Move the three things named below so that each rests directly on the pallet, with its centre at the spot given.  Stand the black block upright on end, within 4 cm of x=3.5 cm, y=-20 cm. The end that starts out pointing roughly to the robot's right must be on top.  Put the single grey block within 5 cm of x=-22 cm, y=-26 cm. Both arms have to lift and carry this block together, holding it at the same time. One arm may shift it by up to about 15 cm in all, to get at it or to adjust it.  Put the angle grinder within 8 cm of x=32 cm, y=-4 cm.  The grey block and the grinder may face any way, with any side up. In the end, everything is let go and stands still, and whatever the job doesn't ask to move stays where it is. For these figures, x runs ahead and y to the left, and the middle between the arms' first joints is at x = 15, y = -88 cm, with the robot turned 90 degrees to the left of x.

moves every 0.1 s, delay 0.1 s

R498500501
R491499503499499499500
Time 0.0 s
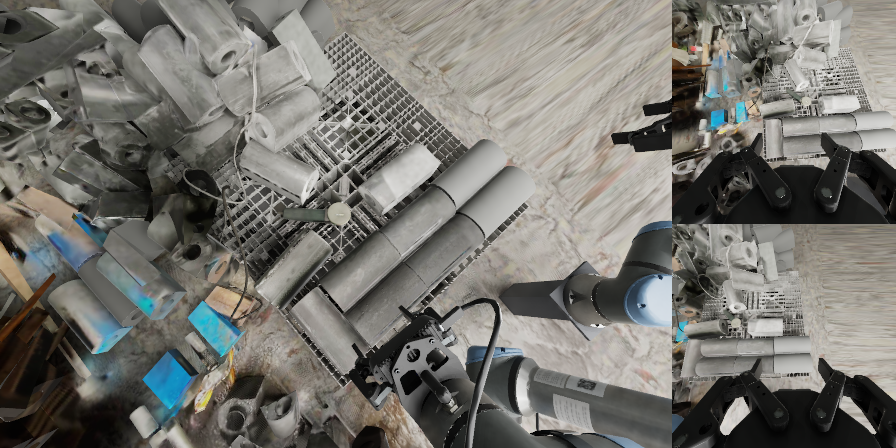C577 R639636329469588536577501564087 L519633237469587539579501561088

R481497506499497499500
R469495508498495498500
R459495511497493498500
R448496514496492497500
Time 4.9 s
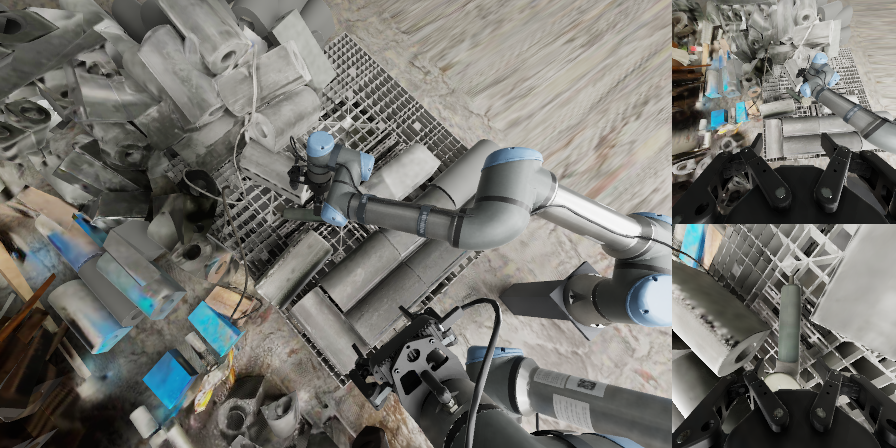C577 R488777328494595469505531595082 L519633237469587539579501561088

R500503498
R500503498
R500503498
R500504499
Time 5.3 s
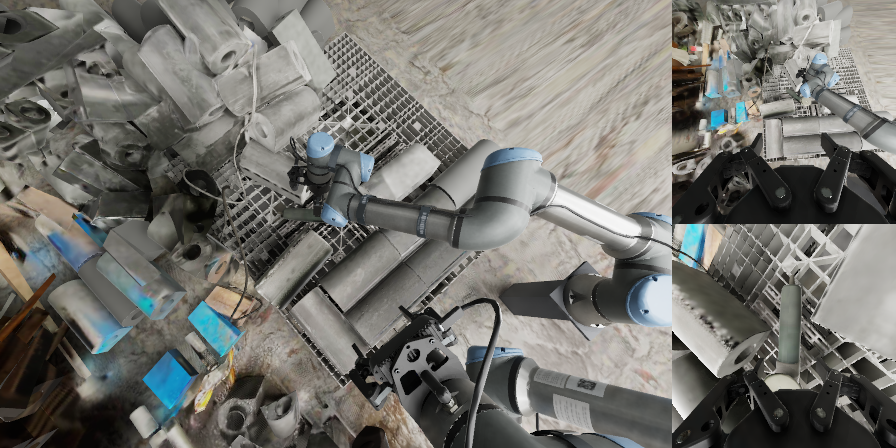C577 R488777328494595470504531595082 L519633237469587539579501561088

R500504499
R500504499
R500502499
R500503499
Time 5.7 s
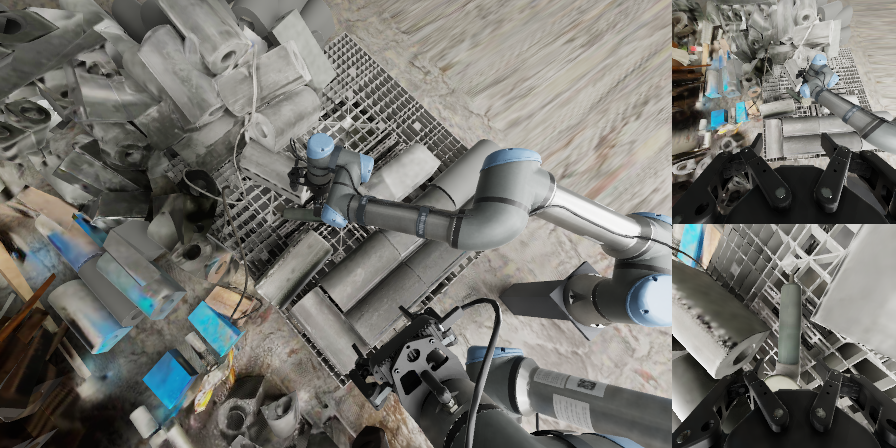C577 R488778327494595469504531595082 L519633237469587539579501561088

R500503499
R500503499
R499502499
R499503499
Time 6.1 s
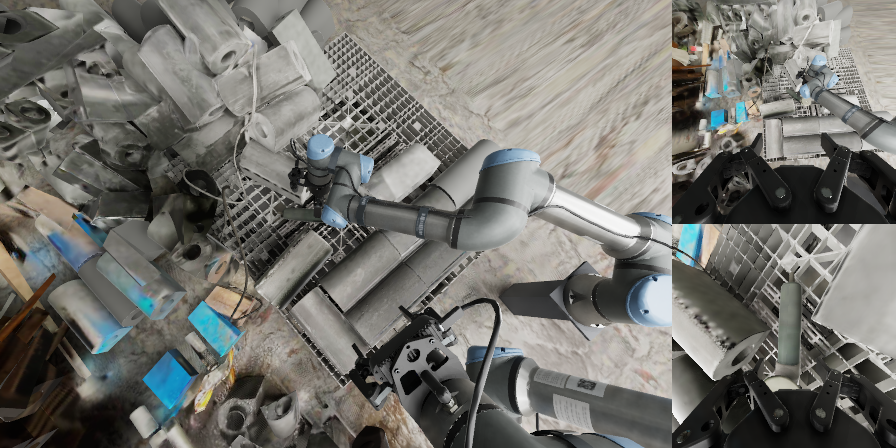C577 R488779327494595469504531595082 L519633237469587539579501561088

R500503498
R500503498
R500503498
R499502499
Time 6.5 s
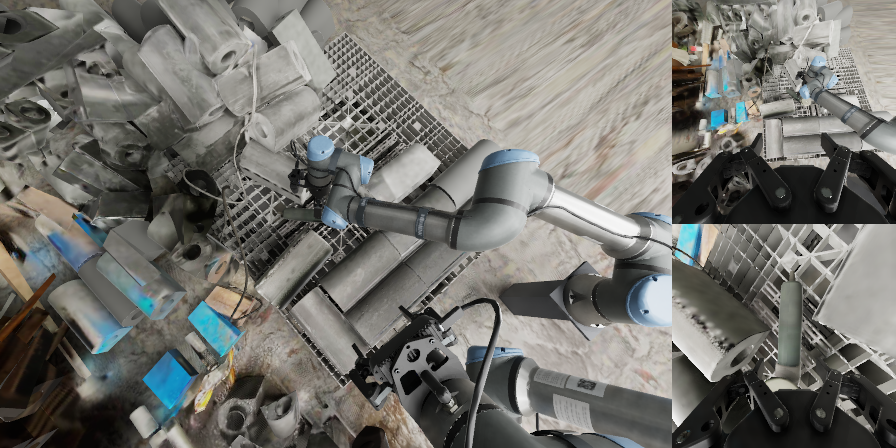C577 R488780327494595469504531595082 L519633237469587539579501561088

R500503499
R500503499
R499502499
R500503499
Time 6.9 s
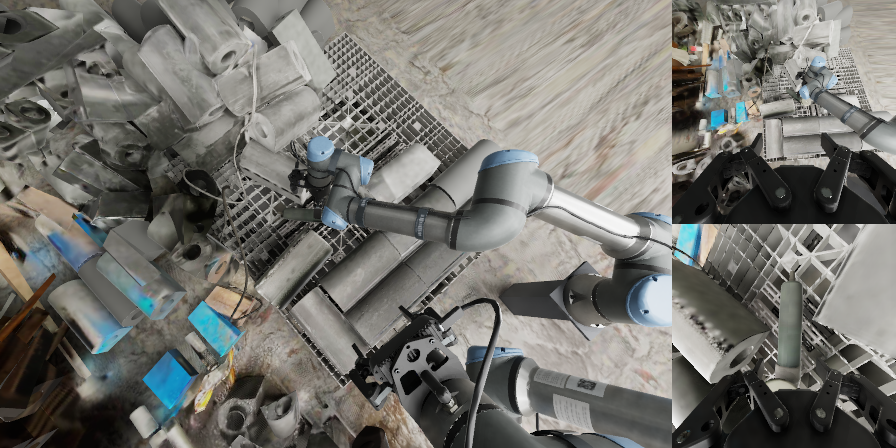C577 R488781327494595469504531595082 L519633237469587539579501561088

R500503499
R500503499
R500504499
R500503499
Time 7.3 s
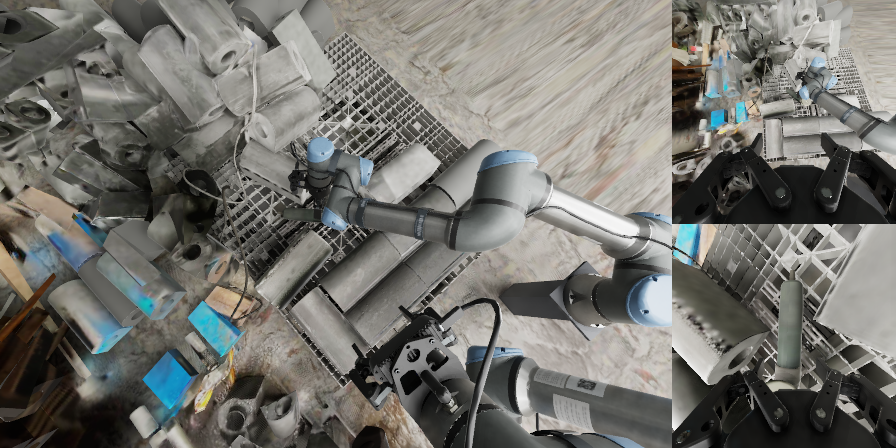C577 R488782326494595469504531595082 L519633237469587539579501561088

R500503498
R499502498
R500503498
R500504499
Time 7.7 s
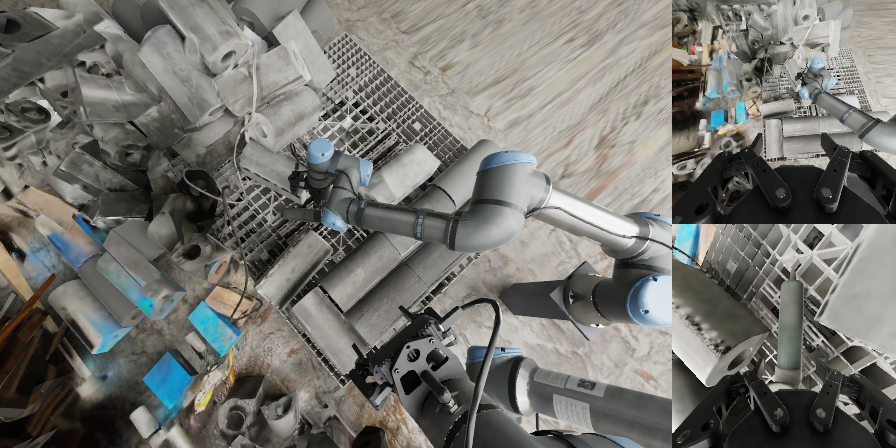C577 R488783326494595469504531595082 L519633237469587539579501561088

R500503499
R500503499500501500500
R500503499
R500503499
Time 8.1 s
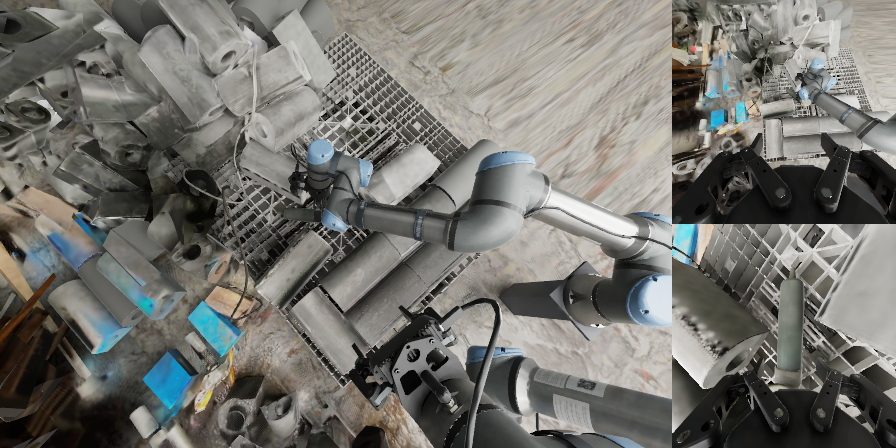C577 R488784326494595470505531595082 L519633237469587539579501561088

R500502499500500500495
R500502499500500500495
R500502499500500500495
R500503499
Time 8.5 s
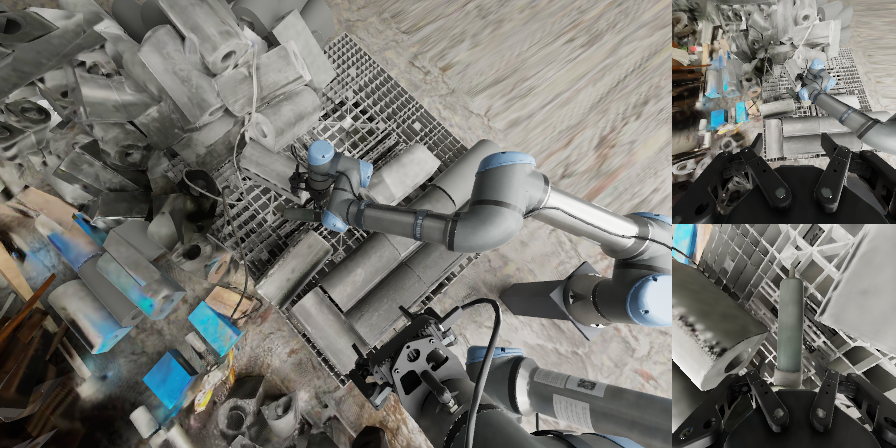C577 R488785325494595470505531595077 L519633237469587539579501561088

R500503498
R499504498
R499503499
R500503499
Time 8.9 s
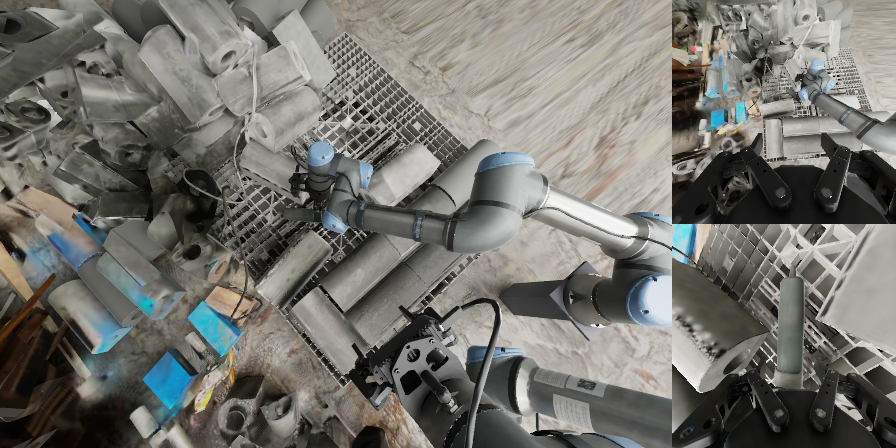C577 R488786325494595469505531595077 L519633237469587539579501561088

R500502499
R500503499
R500503499
R500503499
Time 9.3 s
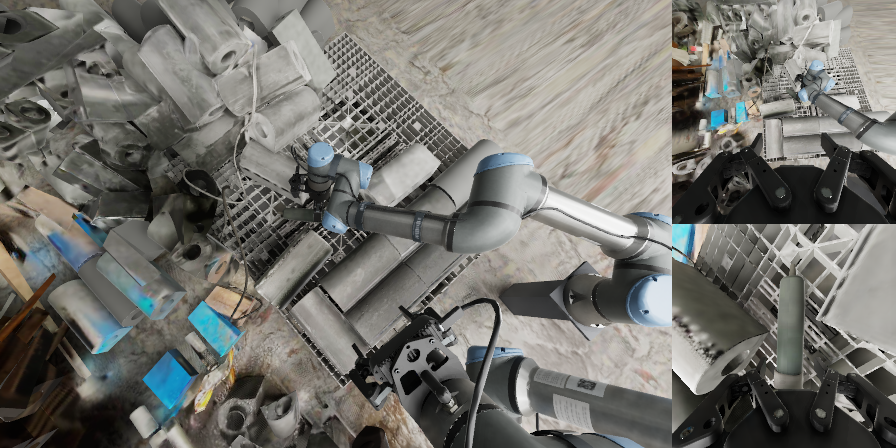C577 R488787325494595469505531595077 L519633237469587539579501561088

R500503499
R499503499
R499503499
R499503498
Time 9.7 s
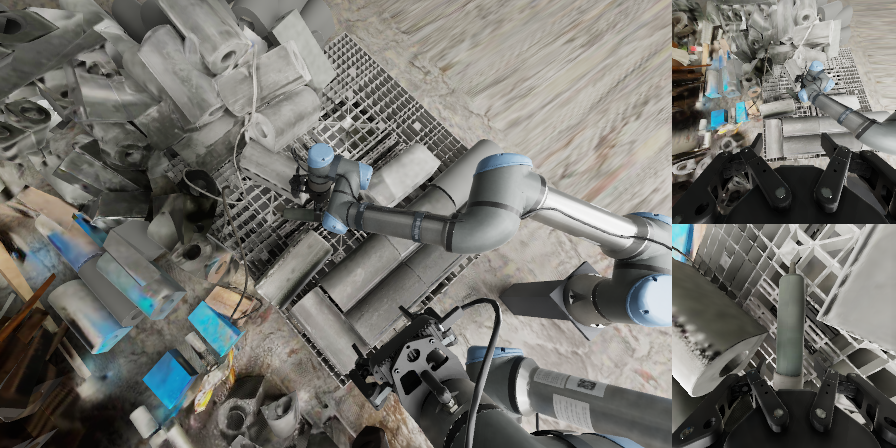C577 R488788325494595469505531595077 L519633237469587539579501561088

R500502498
R500502499
R501503499
R500503499
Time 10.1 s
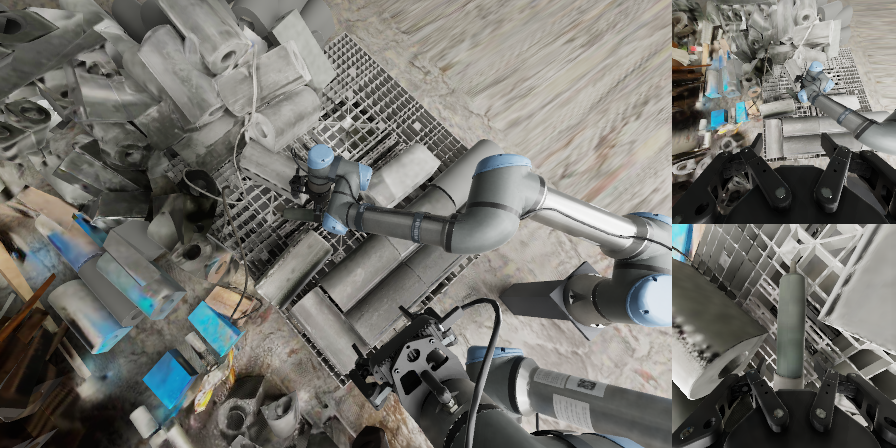C577 R488789324494595469505531595077 L519633237469587539579501561088

R500503499
R500504499
R499503499500501500500
R499503499
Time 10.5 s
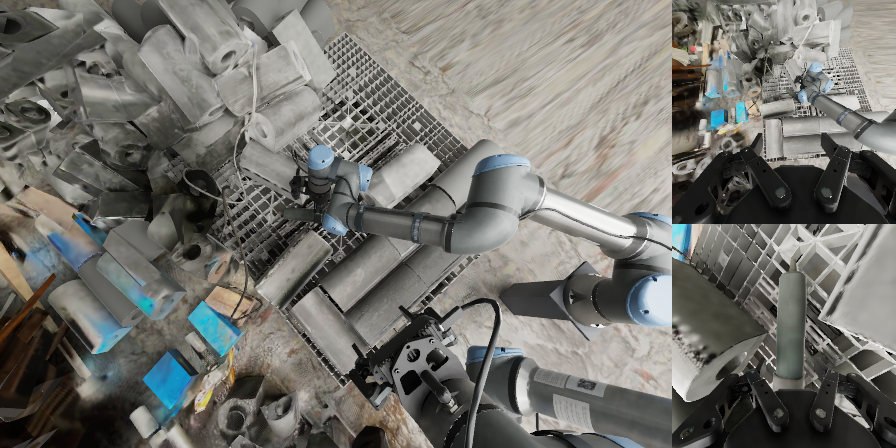C577 R488790324494595469505531595077 L519633237469587539579501561088

R499502499
R500503499
R499503499
R500503498
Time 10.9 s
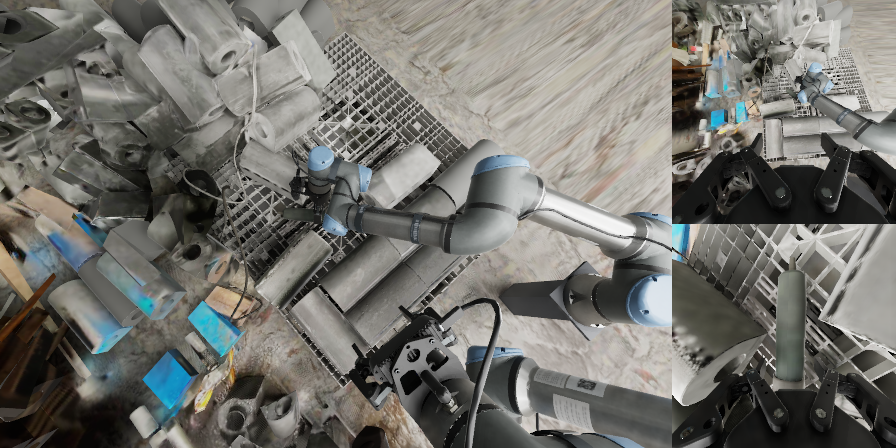C577 R488791324494595470506531595077 L519633237469587539579501561088

R500503498
R500502499
R499501499
R499502499
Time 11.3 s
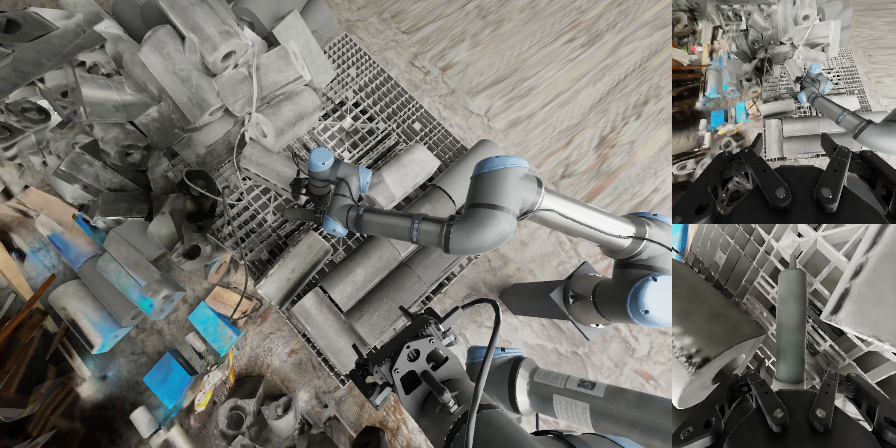C577 R488792323494595469506531595077 L519633237469587539579501561088

R500503499
R500504499
R499503499
R500503499
R499502499
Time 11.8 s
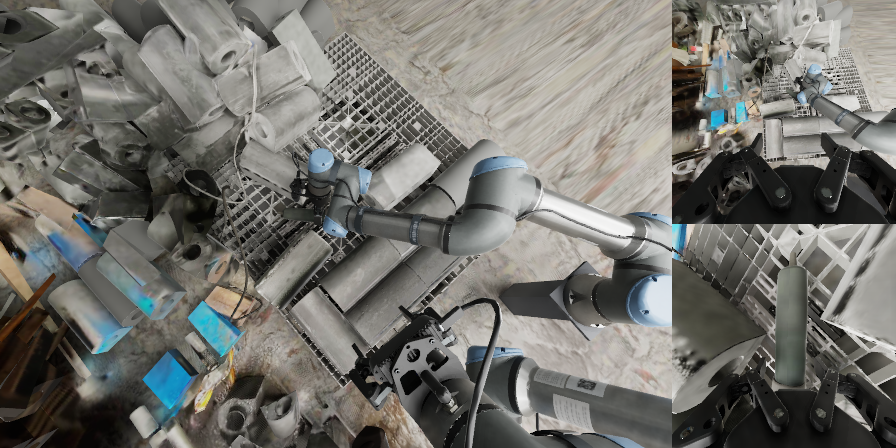C577 R488793323494595469506531595077 L519633237469587539579501561088

R500502499
R500503499
R499503499
R500504498
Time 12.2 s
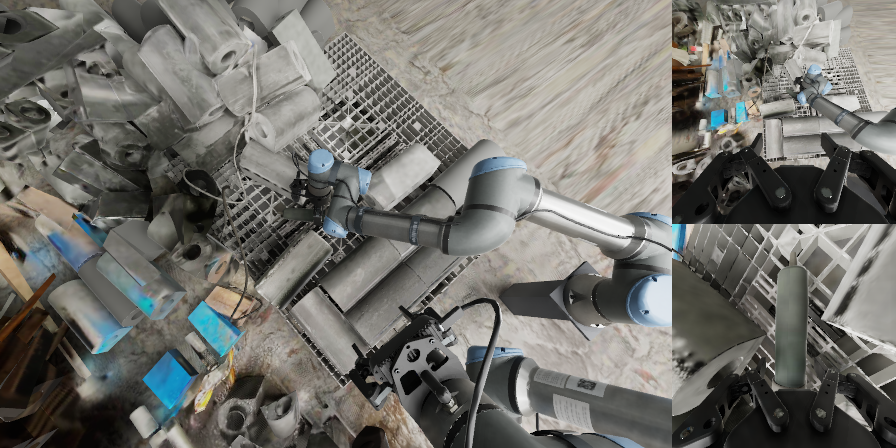C577 R488794323494595470506531595077 L519633237469587539579501561088

R499503498
R500502499
R500502499
hold
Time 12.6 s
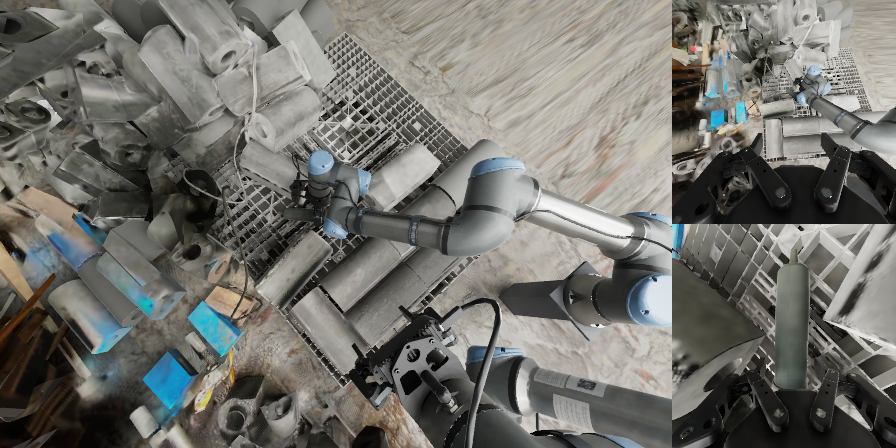C577 R487795322494595470506531595077 L519633237469587539579501561088

hold
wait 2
R500501500500501500460
R500501500500501500460
R500500500500500500460
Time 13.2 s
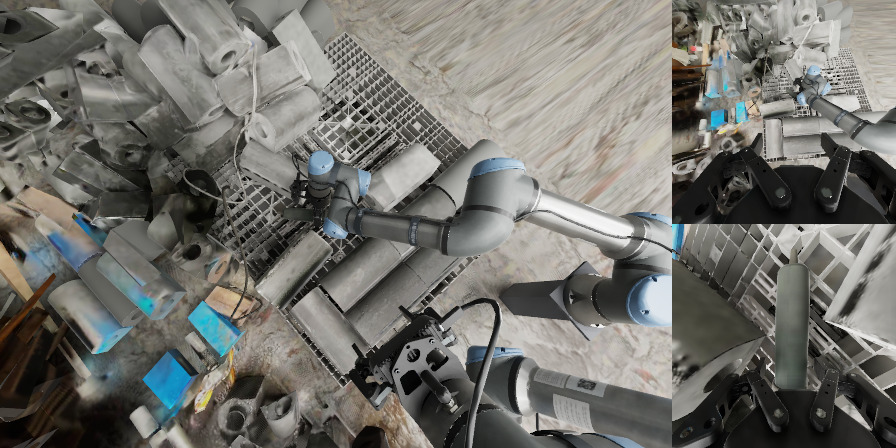C577 R487795322493595470506531595069 L519633237469587539579501561088

R501500500500500500460
R501500499500500500460
R501500500500500500460
R501500500500500500460
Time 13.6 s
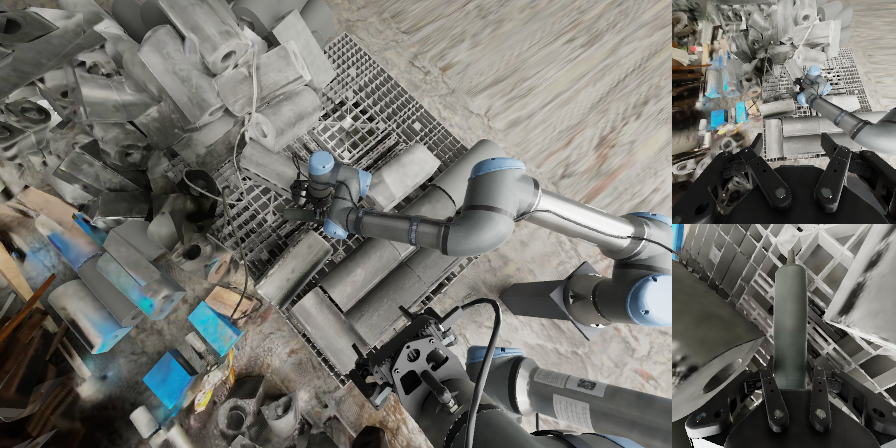C577 R487795322493595470507531595051 L519633237469587539579501561088

hold
hold
hold
hold
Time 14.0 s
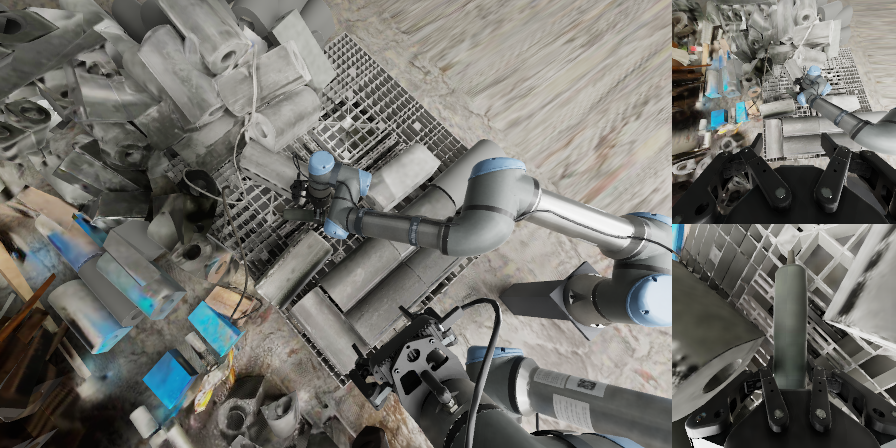C577 R487795322493595470506531595051 L519633237469587539579501561088

R501490500
R501480500
R505464500
R505451501
R510446501
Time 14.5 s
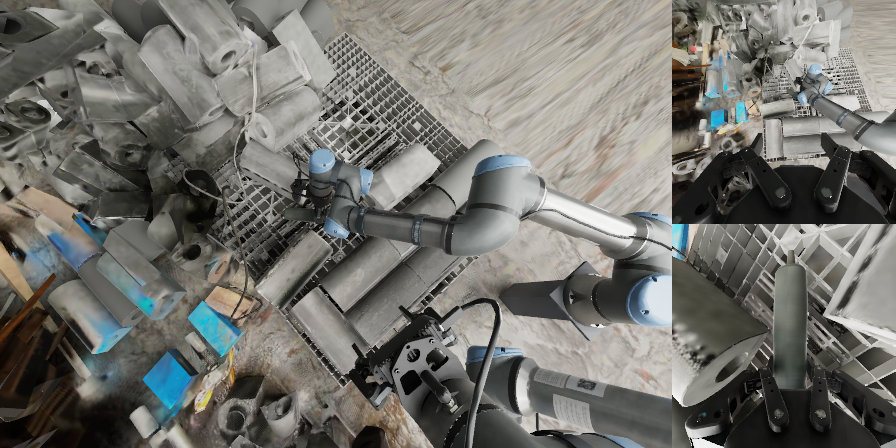C577 R489789322494595469507531595051 L519633237469587539579501561088

R510446503
R510448508500503501490
R509450513500505501490
R508455521500509501490
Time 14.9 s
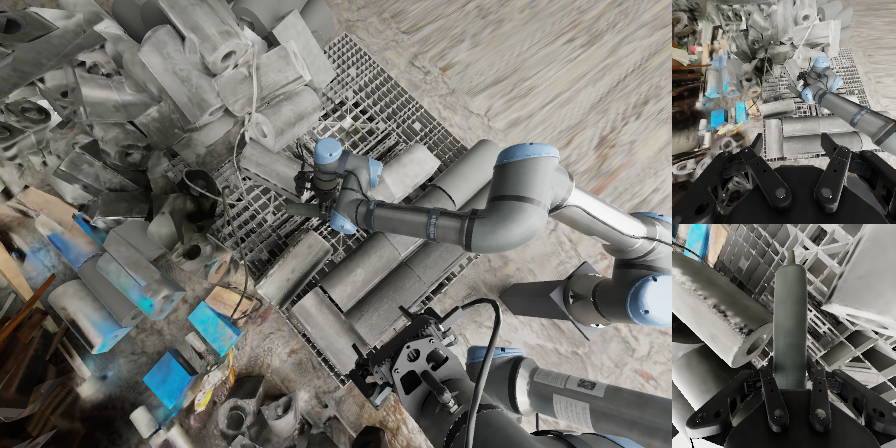C577 R494772323494595469508531595051 L519633237469587539579501561088

R507459526500511501490
R505464533500514501490
R504466537501516501490
R504467540501517501490
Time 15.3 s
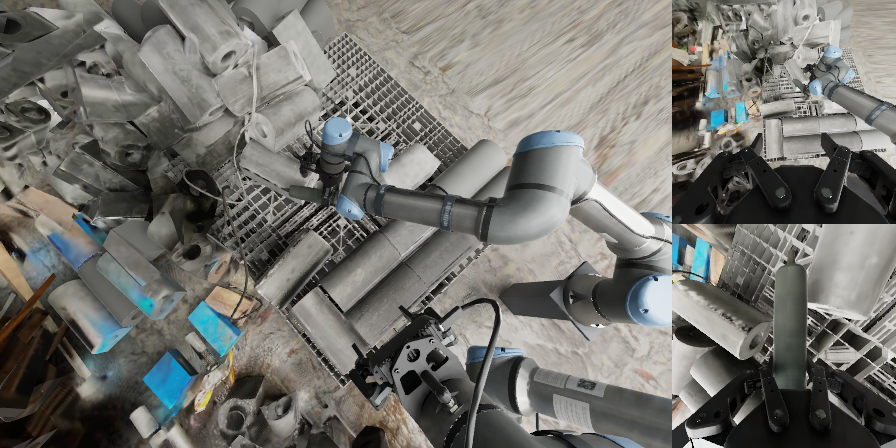C577 R497759333489595471525531592051 L519633237469587539579501561088

R503466541501518501490
R503467542500518501490
R503467542501518501490
R501475528501511502490
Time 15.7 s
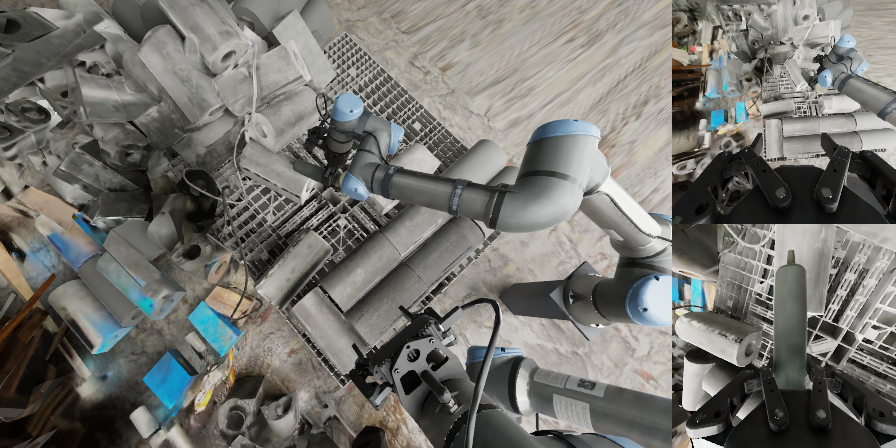C577 R499751346484595474542531585051 L519633237469587539579501561088

R499484513501505502490
R497491502
R498493502
R498493502
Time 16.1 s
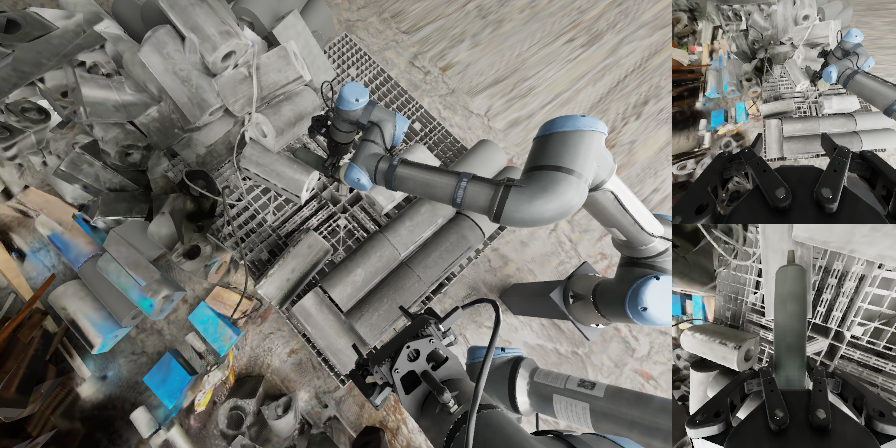C577 R499748350481595476548531582051 L519633237469587539579501561088

R498492502
R498492502
R498492502
R506504521500504501490
R529535569500513501490
R565574625501525501490
R556562598501520500490
R571568600500522500490
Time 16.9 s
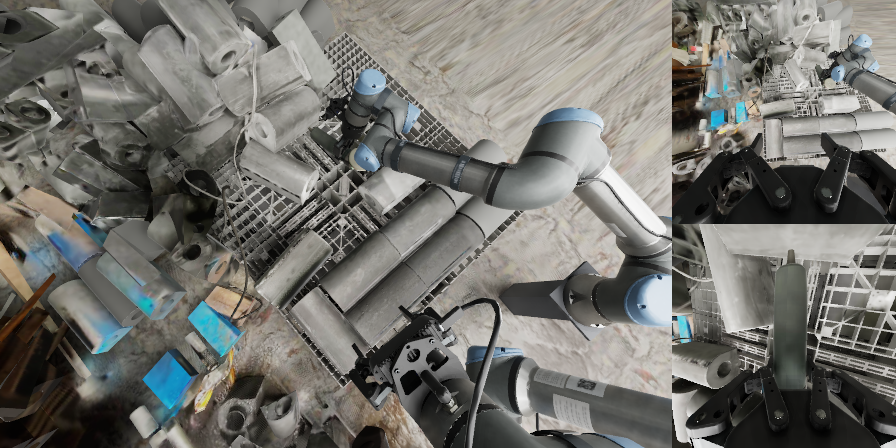C577 R517768383476595481565530569051 L519633237469587539579501561088

R576566592500522501490
R571559583500520500490
R546535545500511500490
R510508514500503501490
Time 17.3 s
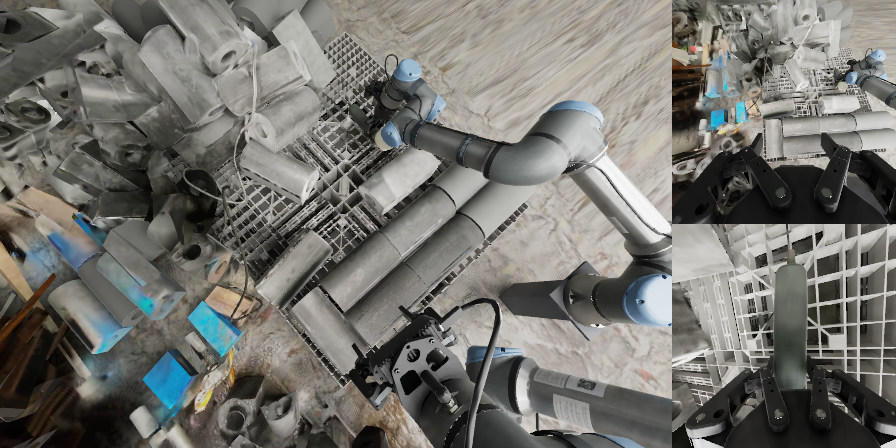C577 R537785406473595486578531555051 L519633237469587539579501561088

R512508513
R500498502
R498498501
R498498501
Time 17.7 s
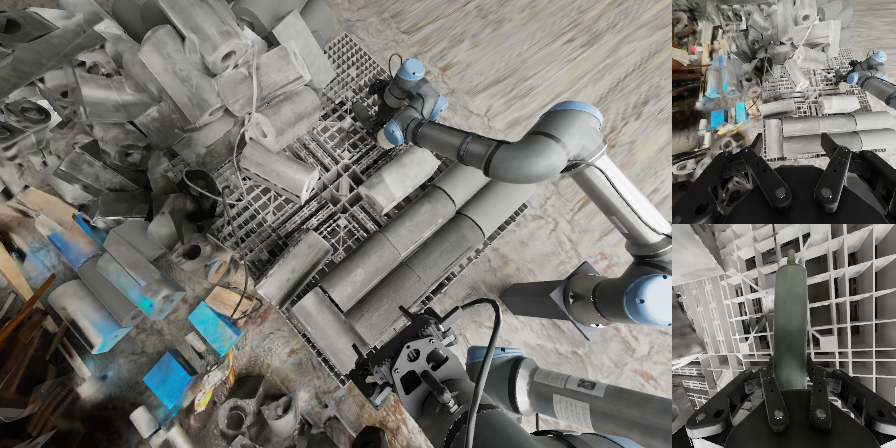C577 R540788409472595486579531553051 L519633237469587539579501561088

R498498501
R499498501
R499498501
R499498501
R499501501
R499504501
R499506501
R500507501
R500506501
R500506500
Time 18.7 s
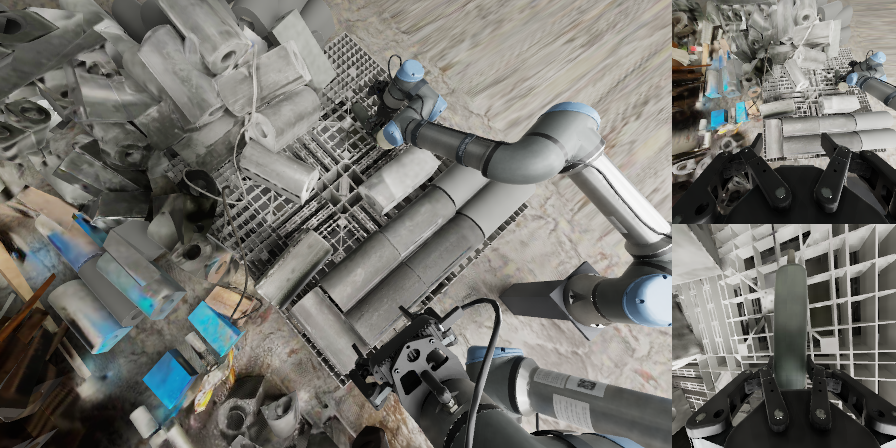C577 R540790409472595486579531553051 L519633237469587539579501561088

R500505501
R499504501
R499504501
R500503500
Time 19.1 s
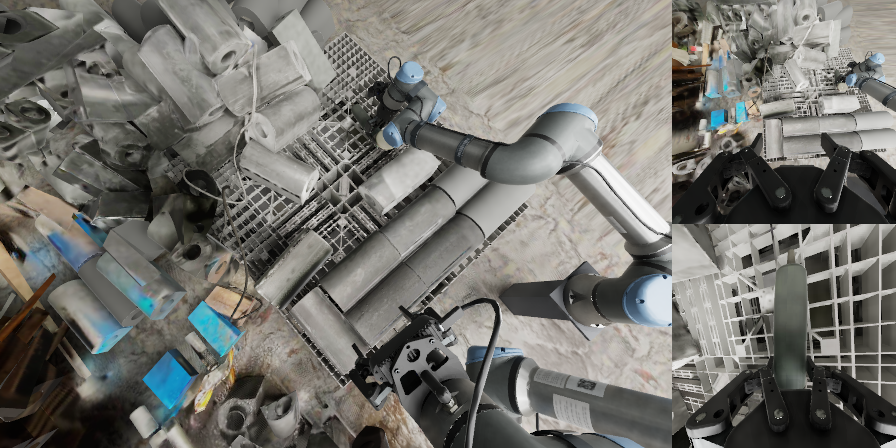C577 R540792409472595486579531553051 L519633237469587539579501561088

R500503500
R500503500
R500504500
R500503500
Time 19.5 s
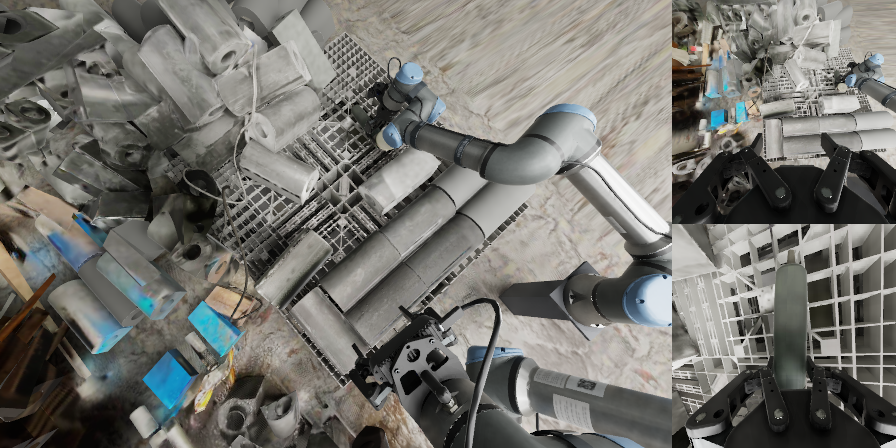C577 R540793409472595486579531553051 L519633237469587539579501561088

R500503501
R500503500
R500504500
R500503500
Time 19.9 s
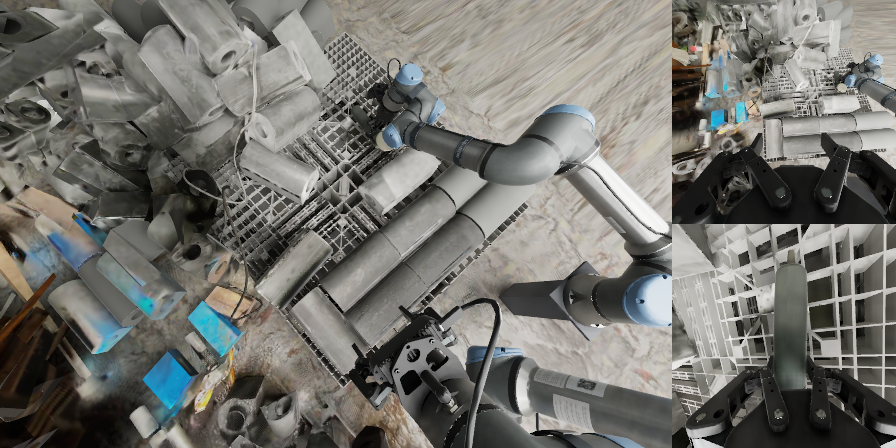C577 R540794409472595486579531553051 L519633237469587539579501561088

R500503500
R500503501
R499502501
hold
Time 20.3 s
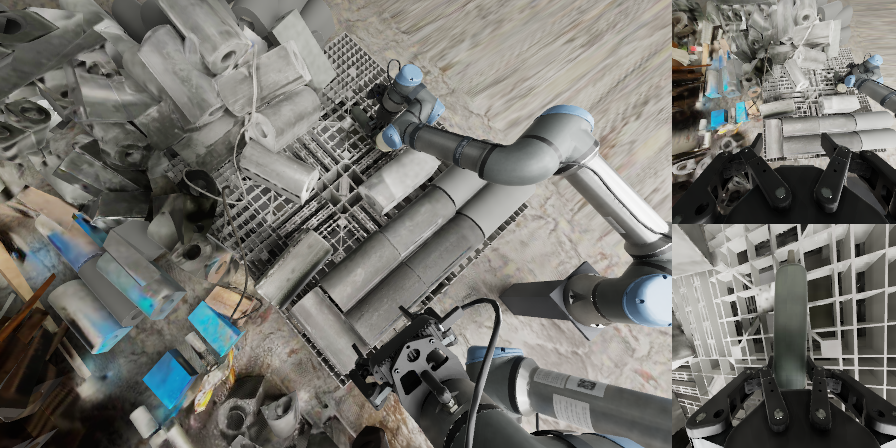C577 R540795409472595486579531553051 L519633237469587539579501561088

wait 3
R500502500
R500504500
R500504500500500500526
R501503500500500500525
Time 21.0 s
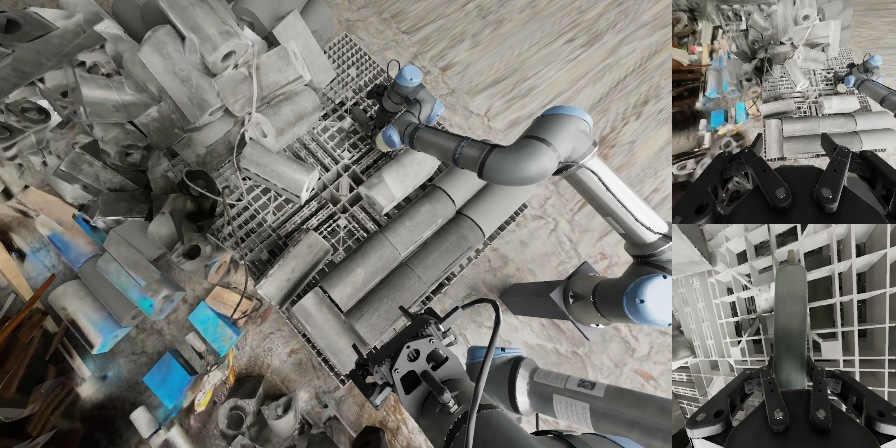C577 R540795410472595486579531553051 L519633237469587539579501561088

R501503499500500500525
R500500500500500500521
R500500500500500500509
R502501498
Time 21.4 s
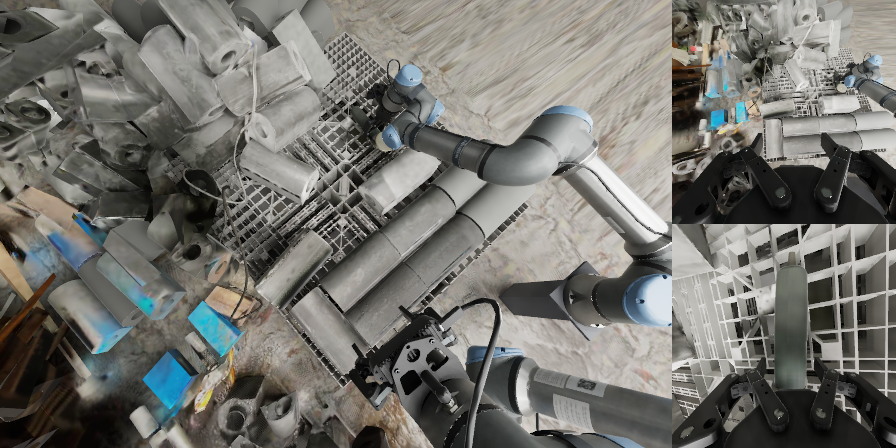C577 R539795410471595487579531553076 L519633237469587539579501561088

R502501498
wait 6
R500502500
R500504500
R505489502
R510475503
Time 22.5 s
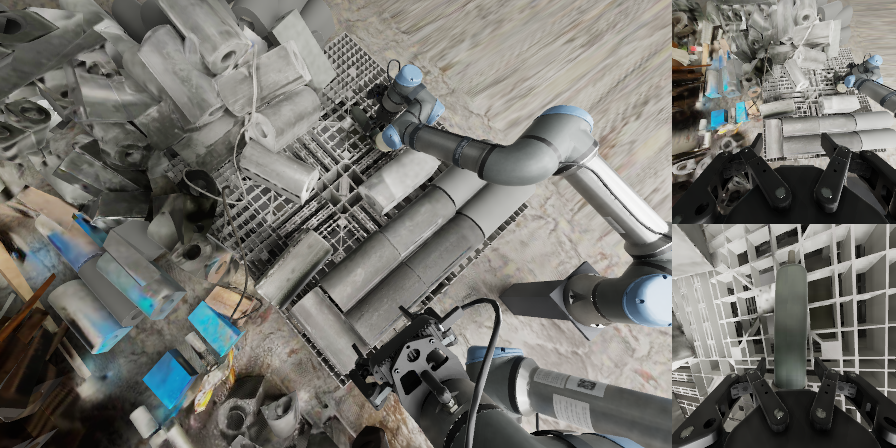C577 R540795409471595487579531553076 L519633237469587539579501561088

R513459505
R512455507
R508449505
R505443503
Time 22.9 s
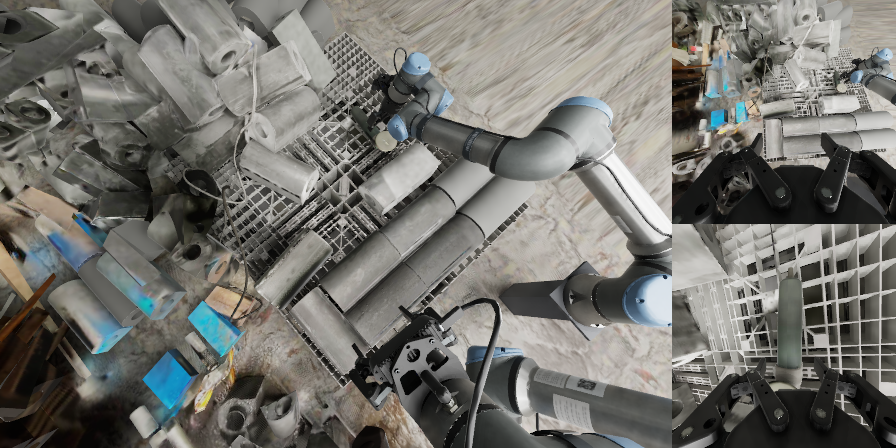C577 R543781411472595487579531553076 L519633237469587539579501561088

R501438501500500500506
R501437501500500500506
R501437501500500500508
R501437501
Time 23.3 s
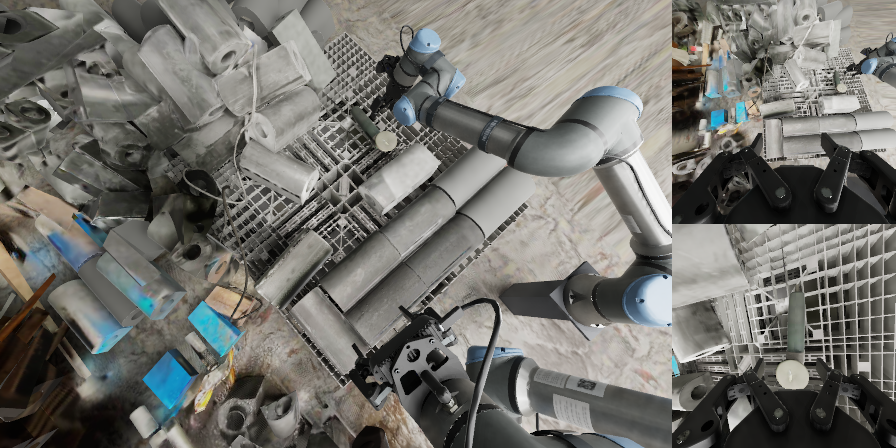C577 R544759411472595486579531553082 L519633237469587539579501561088

R501437501500500500505
R501436502
R501458502
R501482502
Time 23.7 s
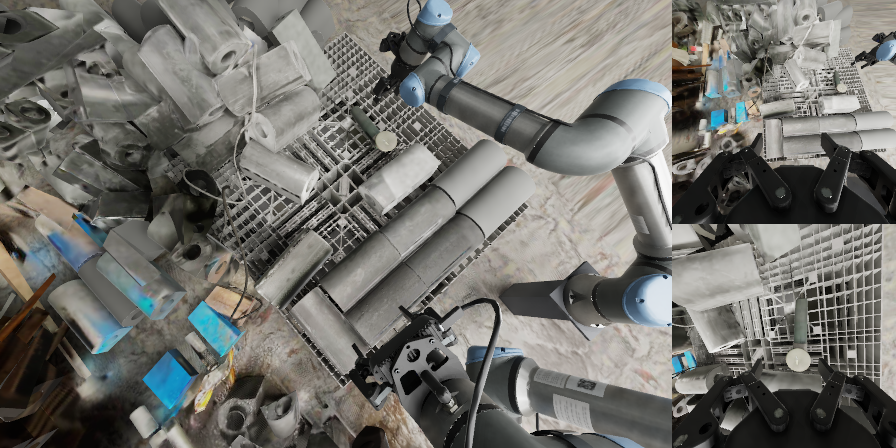C577 R544737411472595486579531553087 L519633237469587539579501561088

hold
hold
hold
hold
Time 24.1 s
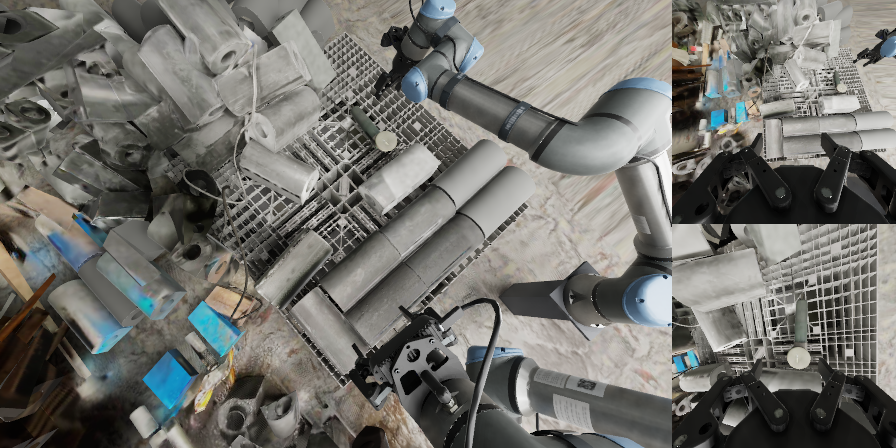C577 R544734411472595487579531553087 L519633237469587539579501561088

R505506497498499501500
R519519489493497503500
R540534476486494507500
R558541464481492513500
R568539454479492519500
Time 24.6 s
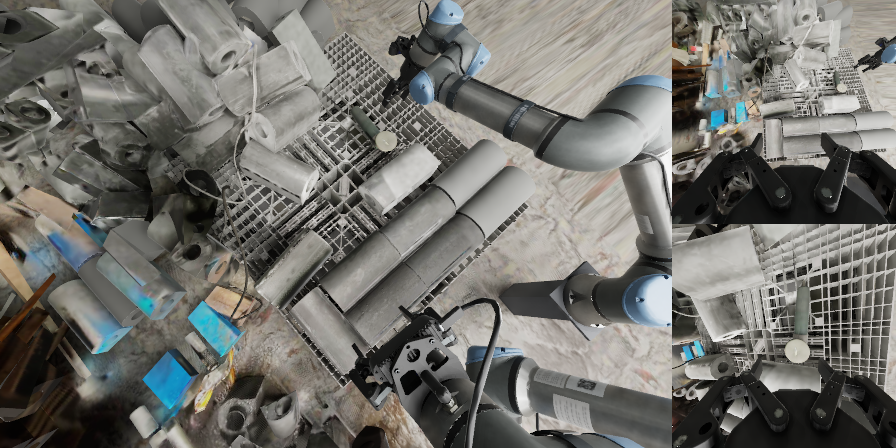C577 R553742406467591474574542553087 L519633237469587539579501561088

R571533448479494524500
R568522447480497525500
R560511452484501525500
R547503461488503521500
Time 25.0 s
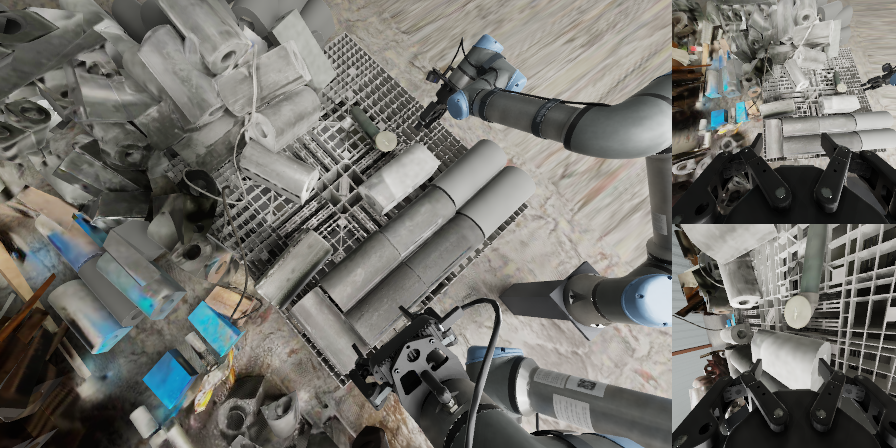C577 R578754388446568450554573542087 L519633237469587539579501561088

R530499475494503514500
R513498489497501506500
R503499497
hold
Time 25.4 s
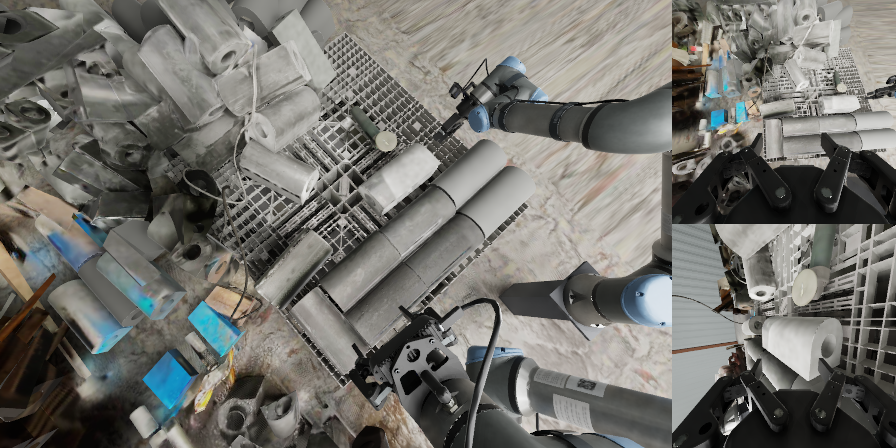C577 R588754379435554447542584534087 L519633237469587539579501561088

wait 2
L499501500
L495504500498498497500
L490510500496496494500
L484515500493494490500
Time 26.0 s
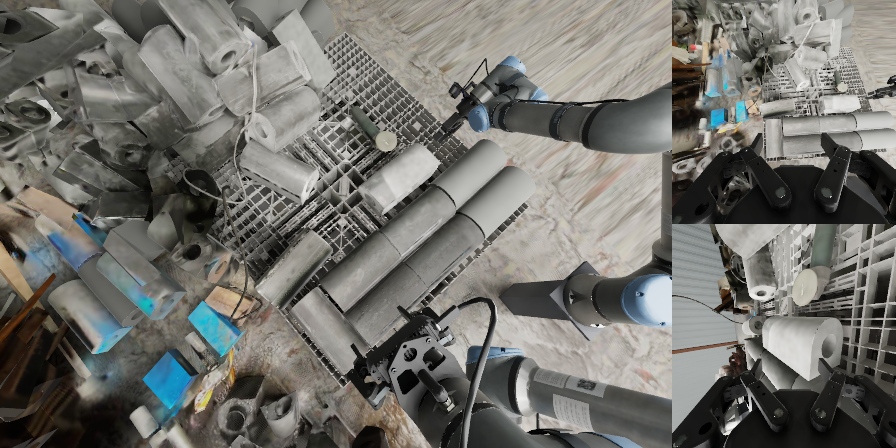C577 R588754379435554447542584534087 L518634237470588538578500562088

L480521501491493489500
L475526503489492487500
L472532506486490487500
L468538509483489487500
